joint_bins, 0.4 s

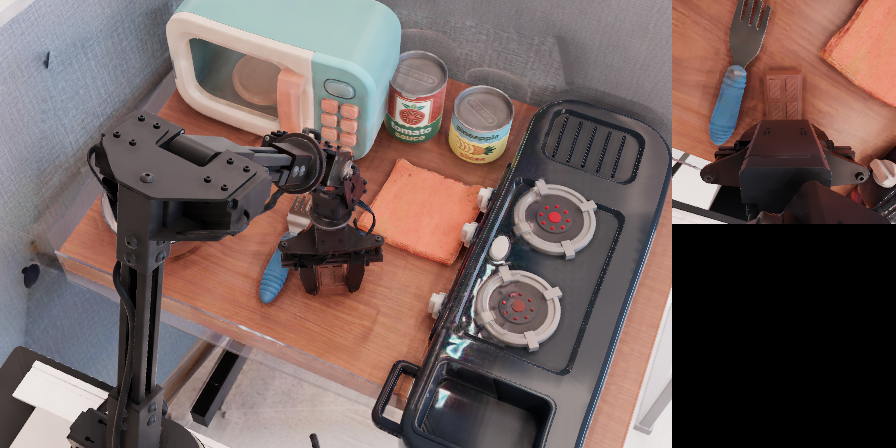R joints -7 19 29 -5 46 -31, 270 -45 18, -11 -6 -99, 45 -89 1, 31. Camera -170 -238 856, 50 21 -84, 39 -92 0

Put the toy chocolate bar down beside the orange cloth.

132 109 114 130 162 128 0
